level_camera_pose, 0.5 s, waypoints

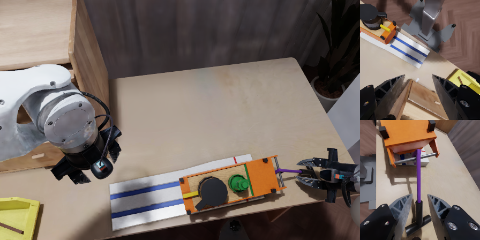R 370 761 312, -57 73 39, 10 -41 91, 33. L -184 565 238, 0 100 0, -74 0 -68, 59. Camera 817, 0 84 55, 100 0 0
R593690328443573539510459591033 L454641309500600500426500432059

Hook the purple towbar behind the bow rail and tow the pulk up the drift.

R596682326443572539510459591034 L454641309500600500426500432060
